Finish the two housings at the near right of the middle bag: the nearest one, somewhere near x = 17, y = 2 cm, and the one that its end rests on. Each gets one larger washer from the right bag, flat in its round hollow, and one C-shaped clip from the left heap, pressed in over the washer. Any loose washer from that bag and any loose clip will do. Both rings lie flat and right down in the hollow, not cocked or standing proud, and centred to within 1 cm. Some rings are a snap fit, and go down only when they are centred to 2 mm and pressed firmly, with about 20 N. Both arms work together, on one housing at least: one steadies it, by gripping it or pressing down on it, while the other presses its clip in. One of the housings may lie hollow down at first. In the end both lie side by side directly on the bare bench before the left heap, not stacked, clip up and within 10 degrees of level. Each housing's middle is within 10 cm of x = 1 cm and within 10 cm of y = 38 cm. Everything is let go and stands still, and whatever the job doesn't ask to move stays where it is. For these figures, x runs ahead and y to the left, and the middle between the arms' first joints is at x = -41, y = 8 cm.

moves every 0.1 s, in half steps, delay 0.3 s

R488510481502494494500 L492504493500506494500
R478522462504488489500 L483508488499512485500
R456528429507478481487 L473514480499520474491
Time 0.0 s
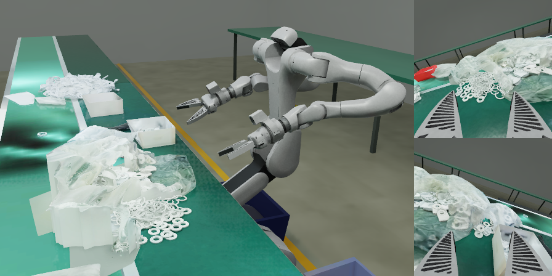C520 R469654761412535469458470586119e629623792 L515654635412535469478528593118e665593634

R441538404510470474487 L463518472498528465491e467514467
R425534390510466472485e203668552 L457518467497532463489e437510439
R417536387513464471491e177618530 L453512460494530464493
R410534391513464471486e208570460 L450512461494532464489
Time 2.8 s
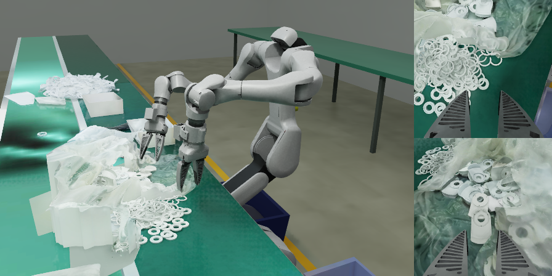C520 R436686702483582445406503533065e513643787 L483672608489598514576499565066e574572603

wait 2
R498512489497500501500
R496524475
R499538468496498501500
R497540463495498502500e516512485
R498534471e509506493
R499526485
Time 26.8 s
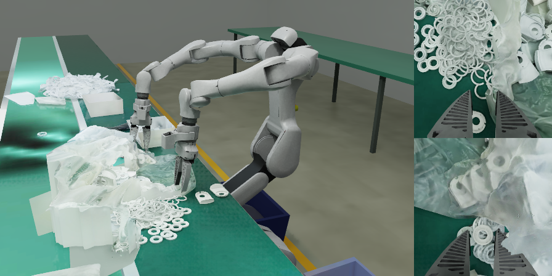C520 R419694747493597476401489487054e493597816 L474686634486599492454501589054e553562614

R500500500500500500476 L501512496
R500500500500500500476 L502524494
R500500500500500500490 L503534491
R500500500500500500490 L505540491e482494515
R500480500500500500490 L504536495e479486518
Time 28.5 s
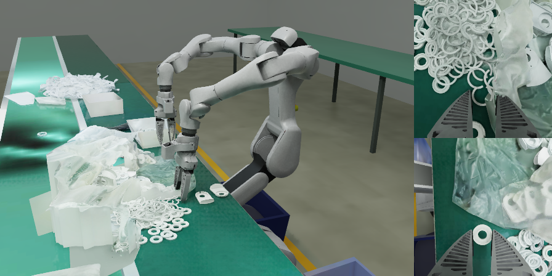C520 R453684745500599483403496474040e499591826 L474696634485599492454500589054e547560619

hold
L503502497
hold
hold
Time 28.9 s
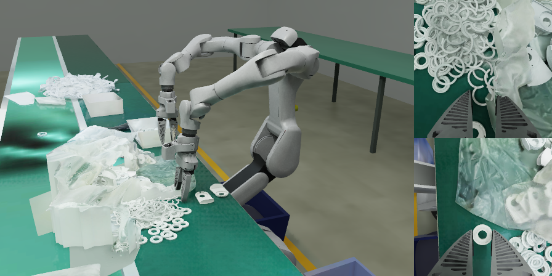C520 R453684745500599483403496474040e499591826 L474697634485599492454500589054e547559620

hold
hold
hold
L500500500500500500475
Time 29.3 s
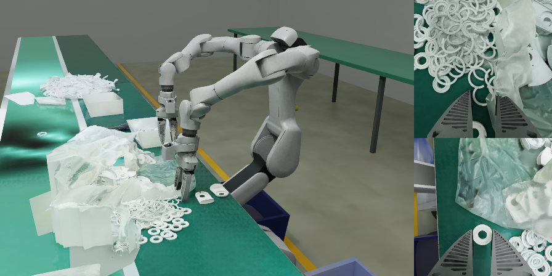C520 R453684745500599483403496475040e499591826 L474697634485599492454500589054e547558620

L500500500500500500475
L503502499498500499488
L503502499498500499488
L503502499500500500488
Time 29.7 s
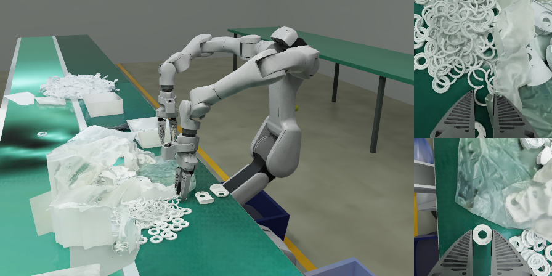C520 R453684745500599483403496475040e499591826 L474697634485599492454500589041e547558620

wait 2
R519500488503498499490 L503474499
R540500476503496499490 L503448497
R573498452503492497490 L505442485501518498490
R595500437503492497490 L511450470501536496490
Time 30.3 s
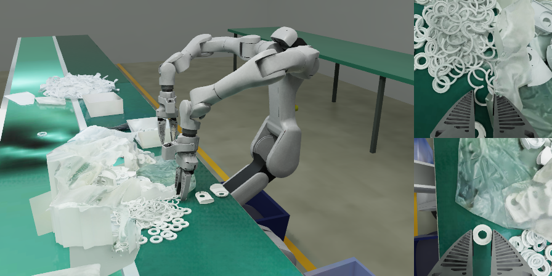C520 R454685745501599484403497475040e498591825 L475696633486599491454501589041e548557619

R596500416503492497490 L517468453500546494490
R591504407503492497490 L523482447501550492490
R579506394503494497490 L526486446501552492490
R572508388 L527488448501552492490
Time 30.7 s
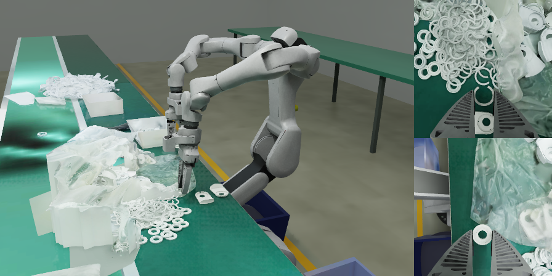C520 R470684732503599486404498471040e493592816 L478687628487599494475502597041e551553618

R564506383 L533492450502552490490
R546492372501496504490e466446360 L534492453502552490490
R544488367501494504490e481458353 L533492450503554491490
R544488367499494504490 L531488450503558491490
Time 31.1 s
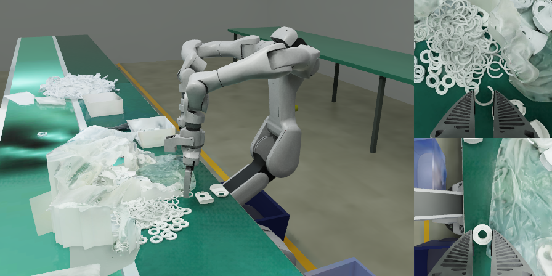C520 R485685712506599488405502470040e485593795 L482685616491600498514503599041e553552617

R551496376 L528484451502556490490e514474503
R557500378 L522480457503554492490
R556500380501496498490e537486373 L506482477503536499490
R559498379e549482375 L498488487502522501490
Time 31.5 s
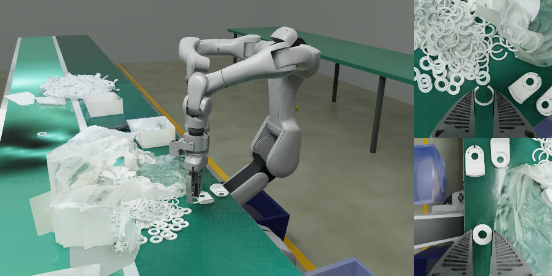C520 R494684686504599488405500468040e484587768 L490685605499600500549500587041e556551615

R556504375 L498492495500510500490
R559512379500496500490 L496494499
R551534399 L496496501
R545546416
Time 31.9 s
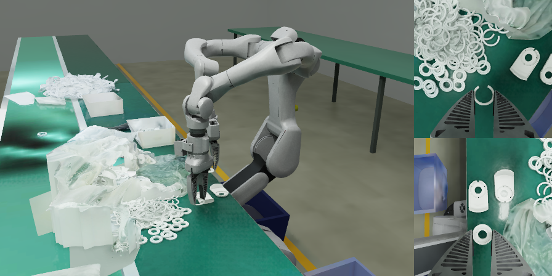C520 R504684662506599489405502468040e492587744 L491683601501600501564499577041e558548615

R535544445e554510449
R529532461e540502466
R511510476
R506500489
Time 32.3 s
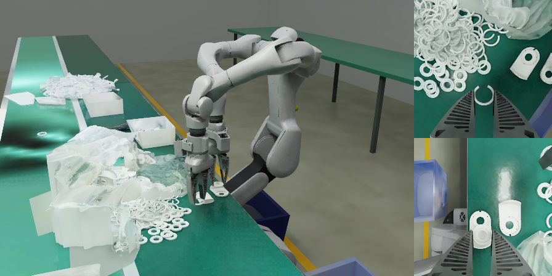C520 R512692647506599490406502466040e504588729 L491683601501600501564499577041e558548616

hold
hold
hold
R499506496
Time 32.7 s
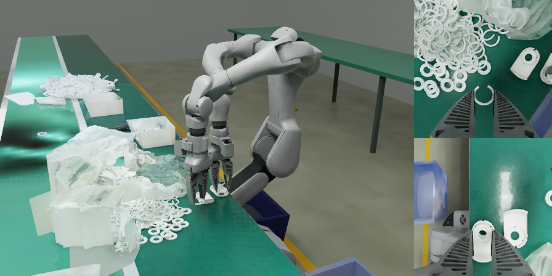C520 R514693644506599489406502466040e508589726 L491683601501600501564499577041e558548616

R498512493
R498510493
R501510498
R500510500
R498510499
R498508499
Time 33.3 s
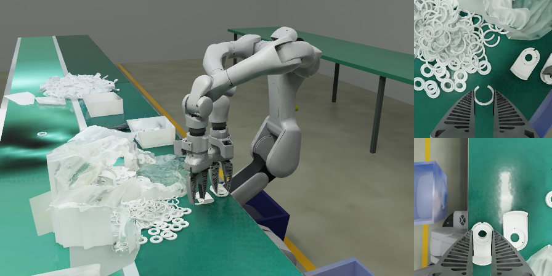C520 R514695643506599489406502466040e509589725 L491683601500600501564499577041e558548616

R500508500
R498506499e503494497
R498506499e503492497
R498498495
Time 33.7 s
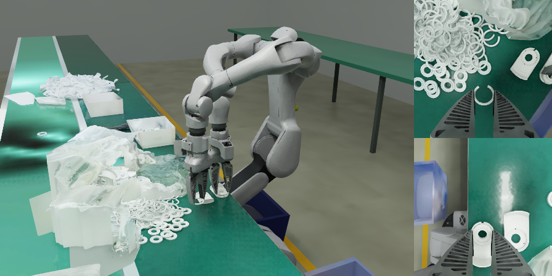C520 R514696643506599489406502466040e509590725 L491683601500600501564499577041e558548616

R497498497
hold
hold
hold
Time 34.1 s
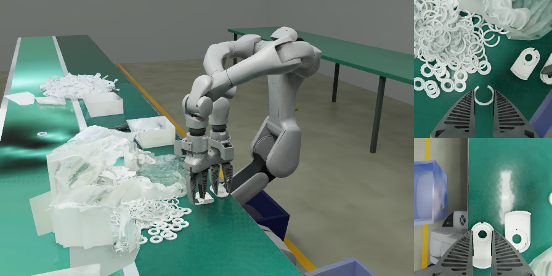C520 R514697643506599489406502466040e509589725 L491683601500600501564499577041e558548616

R500502500
R500504500
R500506500
R502506501
R502504501
R502504501
R502502501500500500515
R502502501500500500515
R502500501502500501513
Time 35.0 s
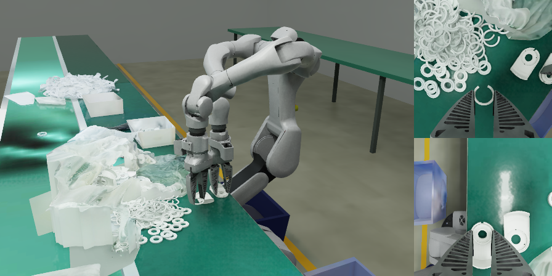C520 R513697643506599489406501466040e509589725 L491683601500600501564499577041e558548616

hold
R498496506492500497500
R493492512483500494500
R491484524469502487508
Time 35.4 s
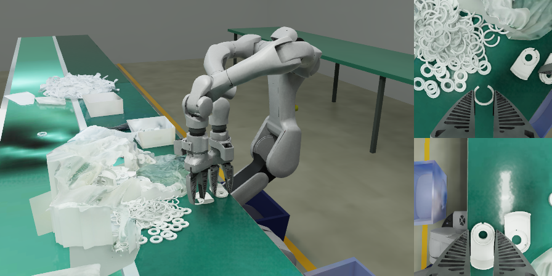C520 R514697642506599489406502466053e506589728 L491683601500600501564499577041e558548616

R487478529457502482508
R483478536454504481510
R483478534452504480507
R486488533452504480507
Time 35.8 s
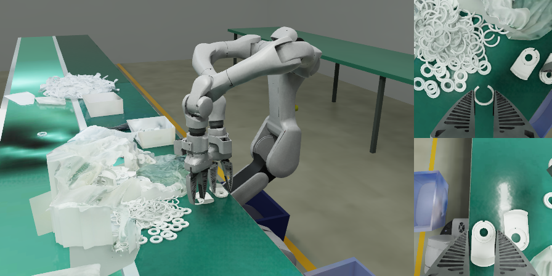C520 R513694646513594469406501465059e494592746 L491683601500600501564499577041e558548616

R488502532454504481505
R493508525460502481506
R495510519468502484500
R498518512482502491500 L518500521500512500490
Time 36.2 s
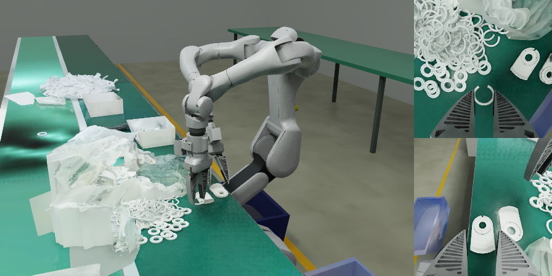C520 R510691650522576439406499465068e485601779 L491683601500600501564499577041e558548615

R498526510493502495500e519534524 L536502543500522500490
R499518504e512524509 L559502577502536501490
R499510502 L577500600502548501490
L580498614502554501490
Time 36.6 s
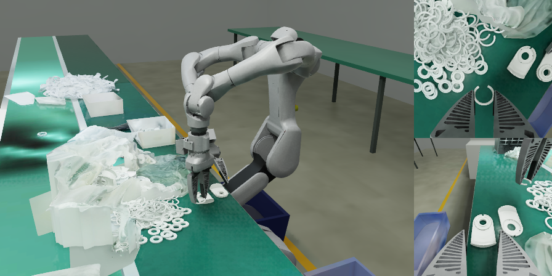C520 R510694653527564428406501465071e489609795 L494683605501600500570499572041e561546614

R496498499 L577498617501554503490e558494481
R494498498500500500475 L551520612501536503490e518516485
R497498497500500500475 L534546606504516499490
R499498497499500502490 L524552575503506497490
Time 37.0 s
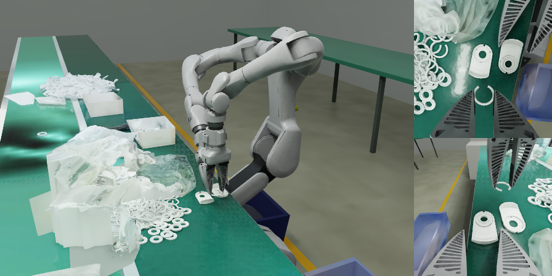C520 R510696654527564428406501466071e490611796 L510684626501600499591499541041e569544612

L518542549
L510524525
L511512510
L507502505
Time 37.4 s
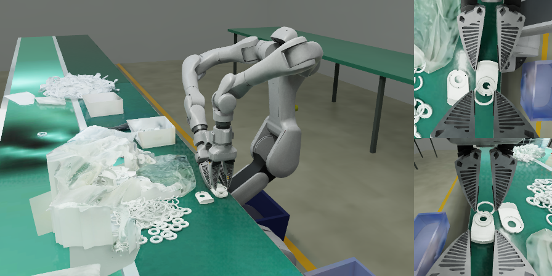C520 R510695653527563428406501466050e490611796 L513691641500600500594500535041e567547611

L505500504
L505500504
hold
hold
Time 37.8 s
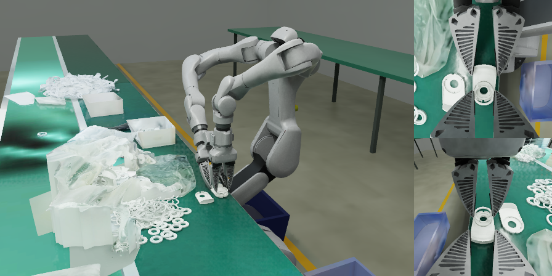C520 R510695653527564428406501466050e490611796 L514692642501600501594499534041e565549611

hold
L497506501
L495510502
L495508502
L497506501
L497506501
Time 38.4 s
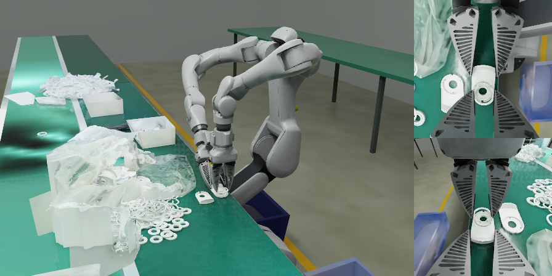C520 R510695653527564428406501466050e490611796 L514693643501600501594499535041e565549611

L497508501
L497508501
L497508501
L499506502
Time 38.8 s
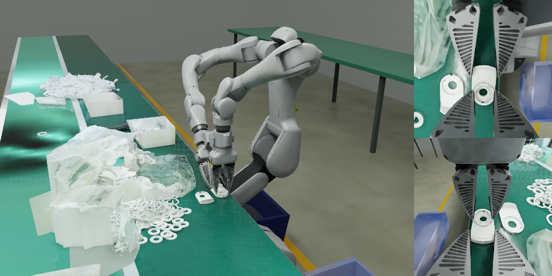C520 R510695653527564428406501466050e490611796 L514694643501600501594499535041e564550611

hold
hold
hold
L501504498
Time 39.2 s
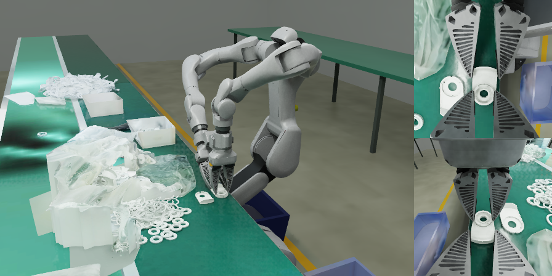C520 R510695653527564428406501466050e490611796 L514695643501600501594499535041e564550611

L501506498
L500504500
L500506500
R498500499500500500507 L500504500
hold
R500500500500500500517 L500502500500500500514
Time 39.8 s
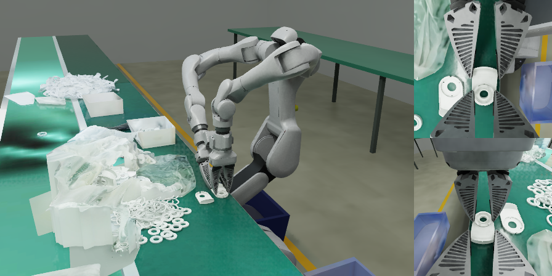C520 R510695653527564428406501466050e490611796 L514696643501600501594499535041e563551611

R500500500500500500517 L500500500500500500511
R500500500500500500511 L500500500500500500508
hold
R495480513 L499476496
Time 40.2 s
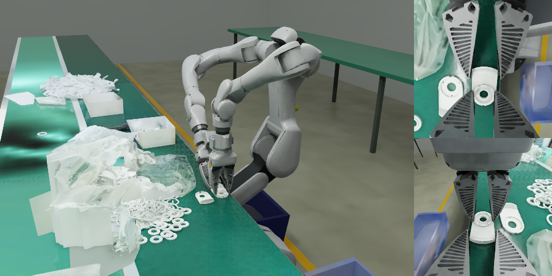C520 R510695653527564428406501466060e490611796 L514696643501600501594499535047e563551611

R490460526 L500454494
R466452554506512496500 L460446481499506502500
R443452575511524493500 L422450470499512504500
R421466589518538492500 L391472465498516506500
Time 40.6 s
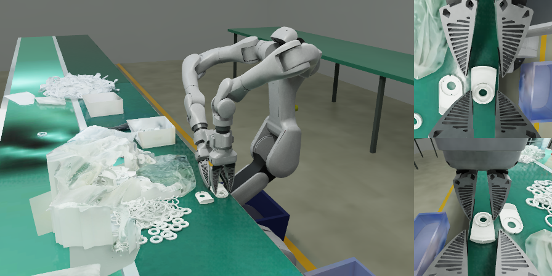C520 R509692655527563428406501466065e490608799 L515692643502600501594498535050e563549612

R411480593520544490500e524480568 L377490464498518506500e447514523
R412486598522546491496e527486561 L376502466499518504500e438530524
R422498604524546485500 L386512467500518500500
R421494601524544487495 L396510471499516502500
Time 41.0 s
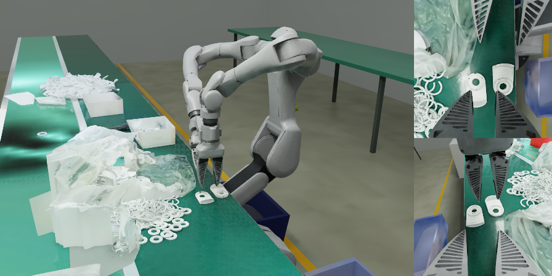C520 R495683671514569429401509490065e492601811 L494685636499600500597501525050e559546616

R412486596522546491500 L404508476499516502500
R415484595520546490500 L433506484499512502500
R413484594521544489500e508488518 L457506491499508502500e476524513
R408484595521546489500e503490510 L478502496
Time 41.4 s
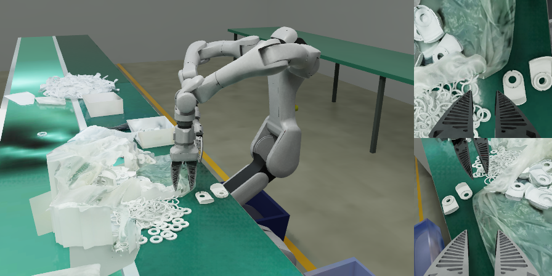C520 R479683692499580440405518526060e495597819 L472686629497600500599502515050e548551621

R422498599524546487500 L496502499
R418490598523544489494
R415486595521544489494
R416486591521546489500
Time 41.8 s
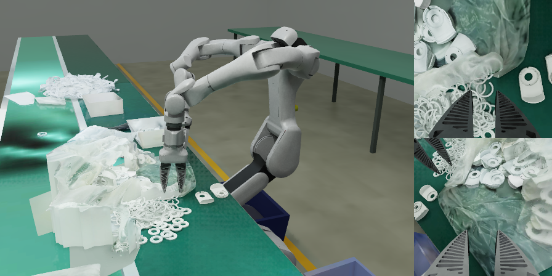C520 R462680711489589455421519558060e496594822 L467687628497600500599503512050e543555624

R417486589520544490500
R418496585520544490500
R421510582521544489500
R431528568519540490500
